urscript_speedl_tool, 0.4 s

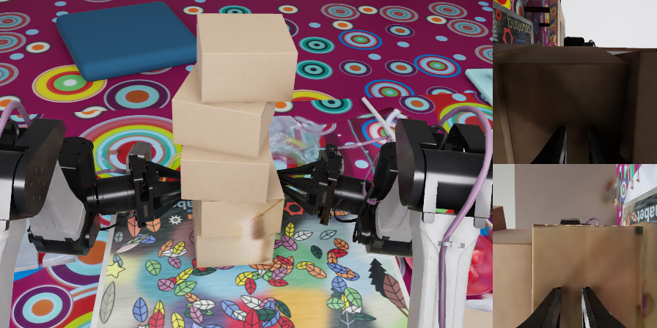R 91 592 700, -96 0 28, 1 100 1, 13. L -60 595 681, 96 1 29, 0 -100 3, 14. Camera 714, 3 63 78, 100 -5 0

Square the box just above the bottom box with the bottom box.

speedl(in_tool([0.002, -0.007, -0.003, 0.00, 0.00, 0.00]), a=5) # right
rq_move(220) # right
speedl(in_tool([0.000, 0.007, -0.005, 0.00, 0.00, 0.00]), a=5) # left
rq_move(218) # left
